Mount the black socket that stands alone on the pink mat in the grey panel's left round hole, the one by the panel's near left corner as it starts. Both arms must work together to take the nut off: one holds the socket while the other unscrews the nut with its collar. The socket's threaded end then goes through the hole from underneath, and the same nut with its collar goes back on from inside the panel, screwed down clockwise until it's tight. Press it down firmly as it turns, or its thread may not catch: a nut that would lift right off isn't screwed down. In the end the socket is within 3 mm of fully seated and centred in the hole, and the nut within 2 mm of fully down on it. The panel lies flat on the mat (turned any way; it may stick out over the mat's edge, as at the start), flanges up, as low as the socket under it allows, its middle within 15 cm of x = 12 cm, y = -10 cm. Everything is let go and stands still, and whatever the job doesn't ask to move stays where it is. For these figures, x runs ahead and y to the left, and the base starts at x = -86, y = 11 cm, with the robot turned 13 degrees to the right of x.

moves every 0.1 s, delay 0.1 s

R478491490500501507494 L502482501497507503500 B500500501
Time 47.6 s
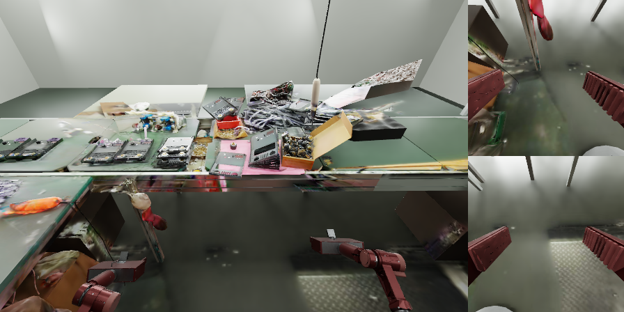C535 R597708381498575566600504499092e603656238 L394714362497573568600502503092e390655220 E500536

R453484479500501514494 L502465500494514505500
R445481476499501517493 L502457503494517506492
R444481476499501517494 L502458503494516506492
R444480476500501517492 L502458503494516506493
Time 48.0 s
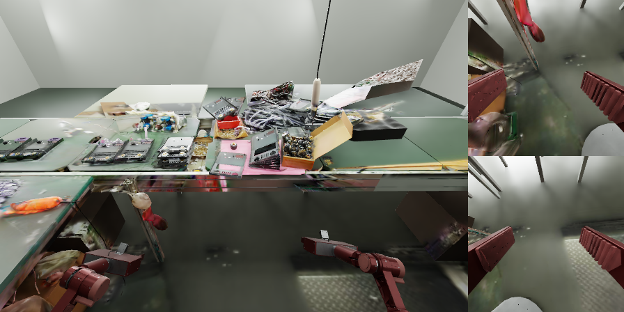C535 R578699373483572567597525497081e596656232 L396699363505580560597510478085e379652228 E500536

R444481474499501517494 L502458503494516506495
R445480475499502517493 L502457503494516506494
R445480476499502517494 L502456503494516506500
R444481475499501517492 L503456504494516506495
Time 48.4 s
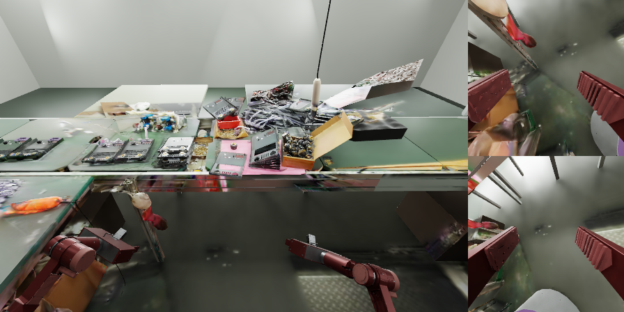C535 R552689362466566567586550495068e585656221 L397679364512587548585516450075e367646245 E500536

R444480475500501516494 L503457504494516506500
R445480476500501517493 L503457504494517506495
R445479476499501517494 L503456504494516506495
R445479475499501517492 L505458506494516506495
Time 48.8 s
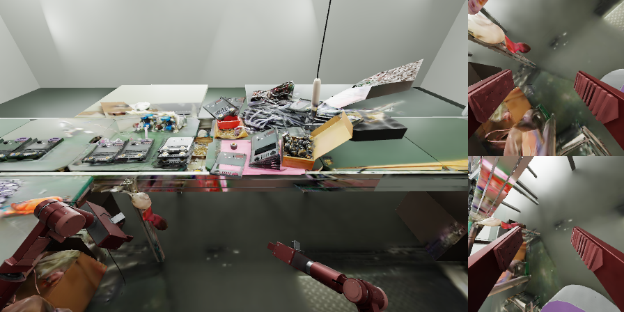C535 R533681354454557568574567493059e576654212 L399663365514592537570517431069e363638262 E500536

R444479475499501517494 L508460508494516506500
R445480475499502517493e489492476 L512462510494516506500
R445478476499502517494e495493477 L515465512494517506500
R445479475500501516493 L518469514494516506495
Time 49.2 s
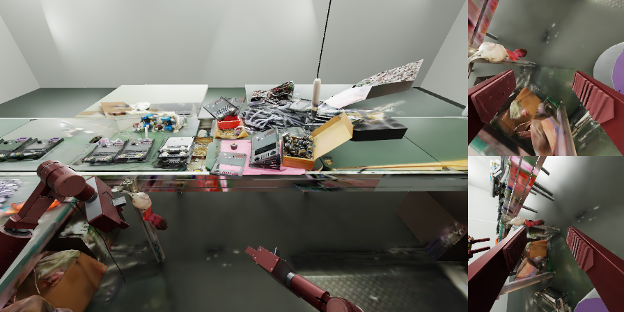C535 R510671344443545569555583491048e568650202 L403648368513596524548516414066e364626281 E500536

R448480477500501516494 L521471516494516505495
R445479475499501517492e496493482 L525474519494517505500
R446478475499501517494e501496486 L528476521494516506500
R446478476500501516493 L531478522494516506500
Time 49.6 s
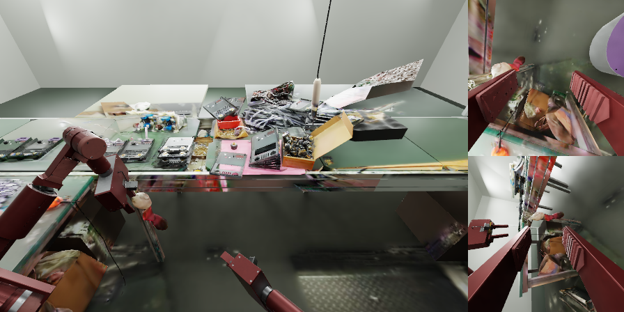C535 R488660334435529570532594491037e566647195 L412638376508599512524510403061e373612299 E500536

R446479476499501517494 L532479523494517506500
R445478475499501517492e504502498 L532479523493517506494
R446479476499501516494e510507507 L532479523493516506494
R468488485500500509500 L520489512497509503500
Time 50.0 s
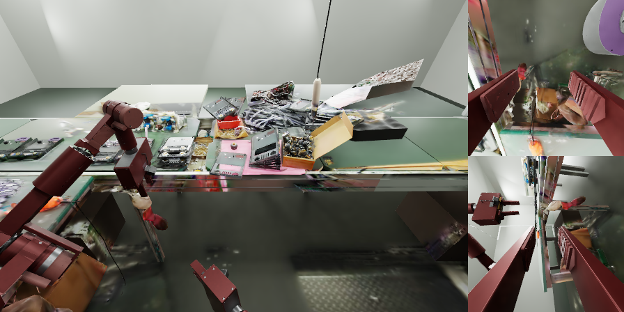C535 R464651323431512571507599490026e567647192 L426628386500600501496501400055e386597312 E500536

R491497494 L507496503
R499501499
R498501499
R498501499 L502501499
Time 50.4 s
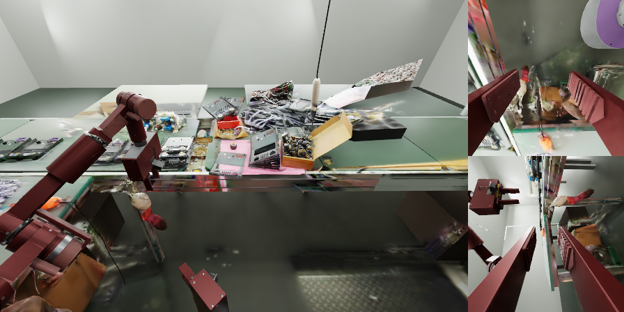C535 R463651323431511571506599490026e568648194 L427627387500600501494501400055e390593315 E500536

R498501499 L501501499
R498501499
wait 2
B503503496
B506507492
B510511488
B512513486
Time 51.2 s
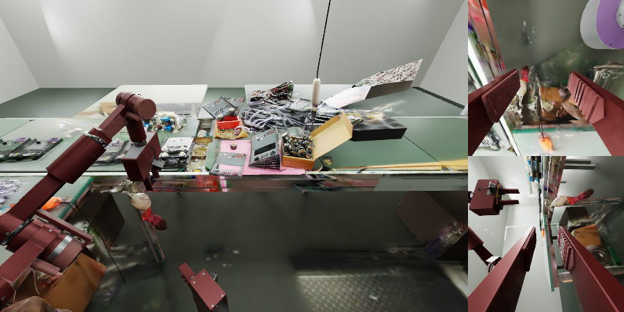C535 R463651324431511572506599490026e567648194 L427628388500600501494501400055e390593316 E500536

B514514484
B514514483
B514514483
B514514483
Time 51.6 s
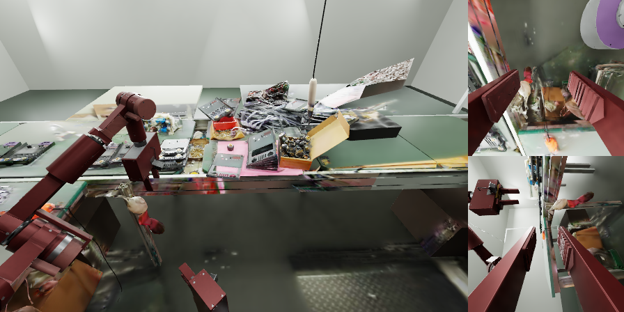C535 R461650322431511571506599490026e567646193 L425626386500600501495501400055e388592314 E500536

B514514483
B514514483
B514514483
B513514483
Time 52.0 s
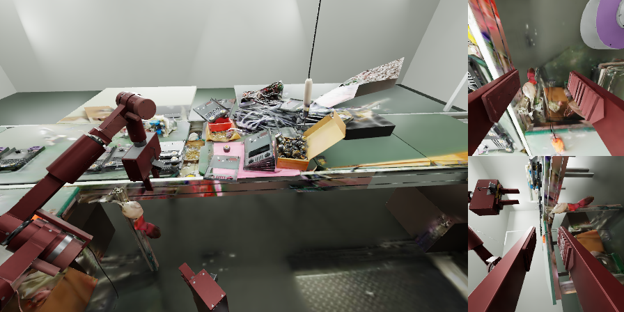C536 R466650322431511571506599490026e571647193 L430627386500600501495501400055e393592314 E500536

B513514483
B513515483
B514515483
B514515483
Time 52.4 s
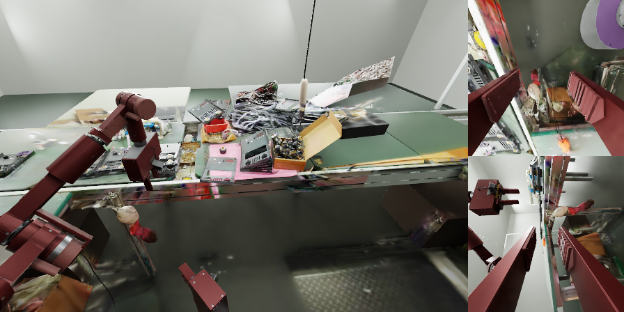C536 R463652322432511572506599490026e567649191 L428628385500600501494501400055e390594314 E500536

B514514483
B514514483
B514514483
B513514483
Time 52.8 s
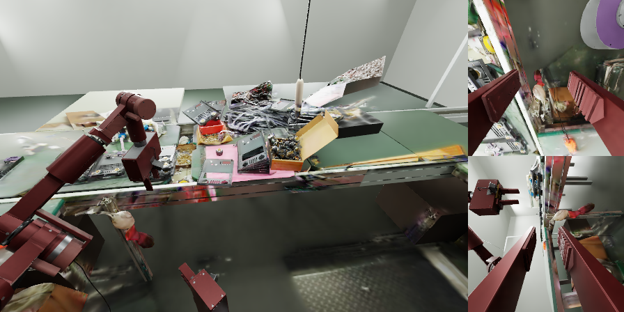C536 R464649318432511572506599490026e568646188 L428625382500600501494501400055e391591311 E500536

B513514483
B513514483
B514514483
B514514483
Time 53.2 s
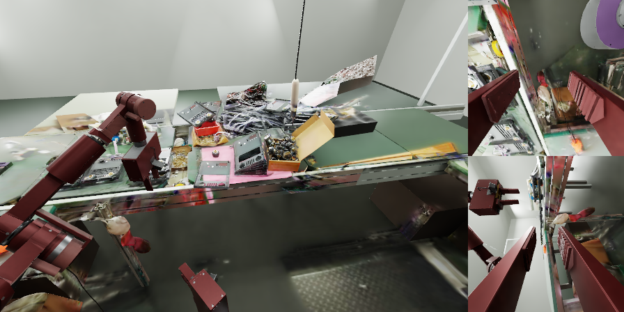C535 R464650322431511572506599490026e569647192 L428627386500600501494501400055e391592314 E500536

B514515483
B514515483
B514515483
B514514483
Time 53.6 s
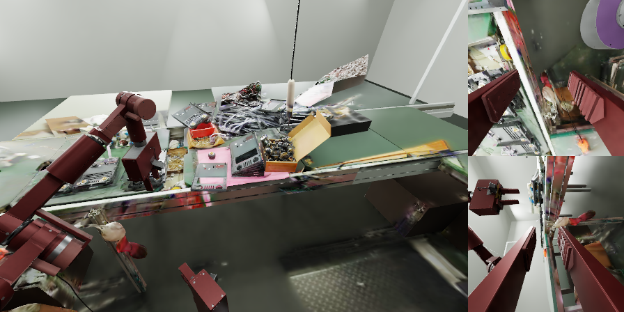C536 R460645320432511572506599490026e564642190 L424622384500600501494501400055e387587312 E500536

B513514483
B513514483
B513514483
B513514483
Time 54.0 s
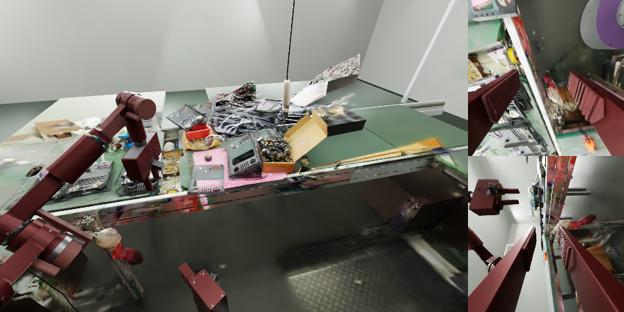C536 R463651322432511572506599490026e567648192 L428628386500600501494501400055e390593315 E500536

B514515483
B514515483
B514515483
B514515483
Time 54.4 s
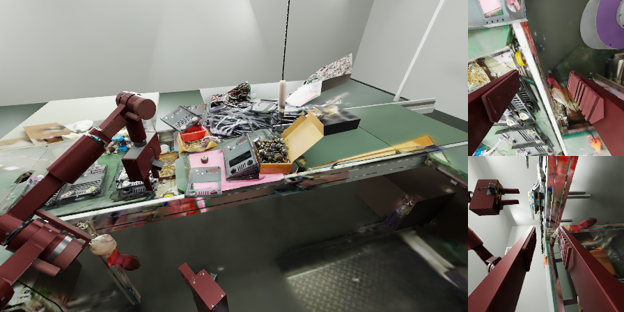C536 R467651325432511572506599490026e572648195 L432627389500600501494501400055e394593317 E500536

B514514483
B513514483
B513514483
B513514483
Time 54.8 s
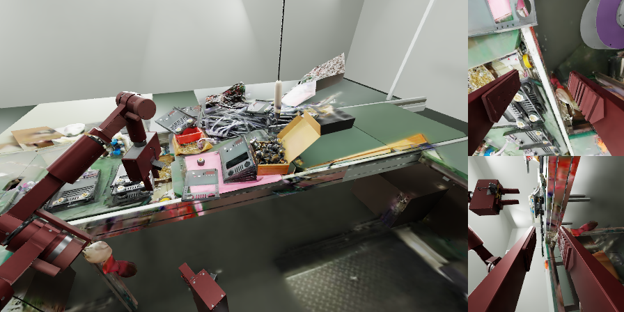C536 R464651322432511572506599490026e567648191 L429628386500600501493501400055e391593315 E500536

B513514483
B514514483
B514515483
B514515483
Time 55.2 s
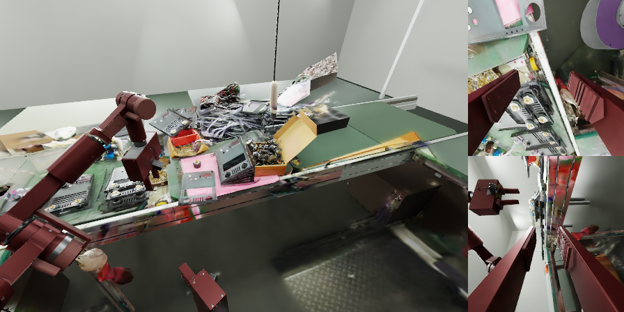C536 R458651320432511572506599490026e562647189 L423627384500600501493501400055e385592312 E500536

B514515483
B513515483
B513514483
B513514483
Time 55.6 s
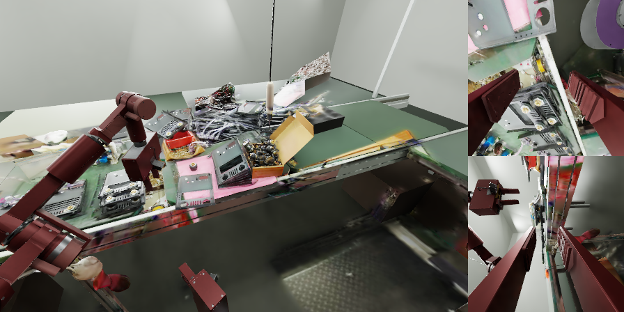C535 R459648321432511572506599490026e563645191 L424625385500600501494501400055e386590313 E500536

B513514483
B513514483
B514515483
B514515483
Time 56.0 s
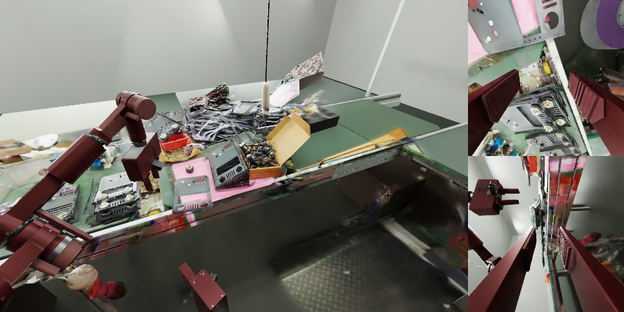C536 R461649319431511571506599490026e567646190 L425626382500600501495501400055e389591310 E500536

B514515483
B514515483
B513514483
B513514483
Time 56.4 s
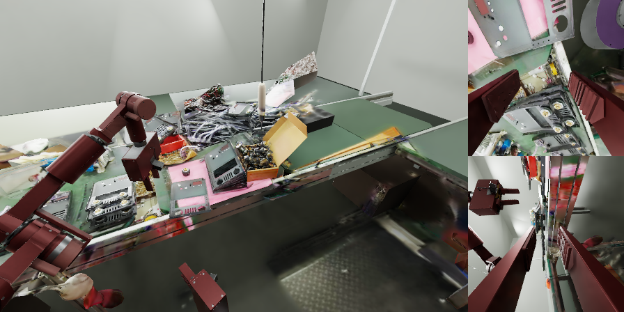C536 R463650321432511572506599490026e567646191 L427626385500600501494501400055e390591314 E500536

B513514483
B513514483
B513515483
B513515483
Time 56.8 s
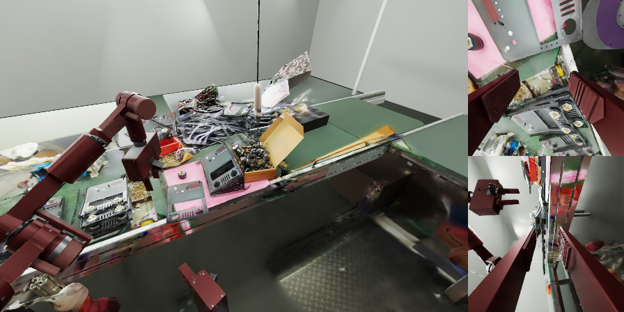C535 R464647325432511572506599490026e567644194 L429623389500600501493501400055e391589317 E500536

B513515483
B514515483
B514514483
B514514483
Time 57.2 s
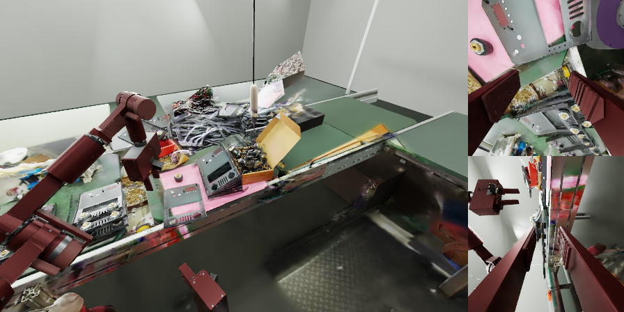C536 R462650322432511572506599490026e566647191 L427627386500600501493501400055e389592315 E500536

B513514483
B513515483
B513515483
B513515483
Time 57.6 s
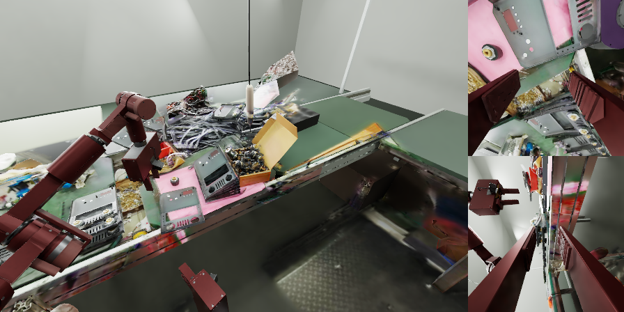C536 R468654324431511572506599490026e572651194 L432631387500600501494501400055e395596316 E500536

B513515483
B513514483
B513514483
B514514483
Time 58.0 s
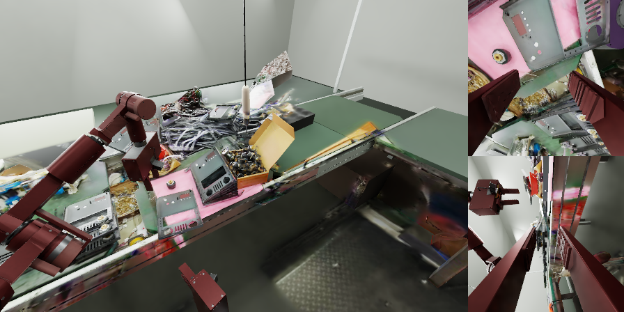C536 R464650322431511572506599490026e569647192 L429627386500600501494501400055e391592314 E500536

B514515483
B514515483
B513515483
B513515483
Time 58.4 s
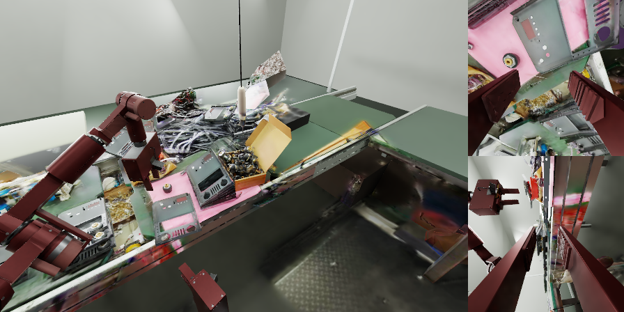C536 R463650321431511571506599490026e568646192 L426626384500600501495501400055e390592312 E500536

B513514483
B513514483
B513514483
B513515483
